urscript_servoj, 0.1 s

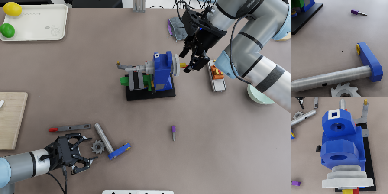R joints 53 -51 77 -73 150 324, 559 -166 177, -24 40 -88, 97 9 -22, 73. L joints -11 -97 -90 -172 -83 -15, 272 177 22, 26 -67 -70, -93 -36 0, 72. Camera 211 -16 774, 34 -2 -94, 0 -100 1
servoj([0.9321, -0.8880, 1.3515, -1.2808, 2.6221, 5.6517]) # right
rq_move(43) # right
servoj([-0.1838, -1.6986, -1.5748, -3.0061, -1.4558, -0.2570]) # left
rq_move(46) # left

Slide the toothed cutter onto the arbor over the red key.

rq_move(46) # right
servoj([-0.1802, -1.7573, -1.4809, -3.1074, -1.4304, -0.2558]) # left
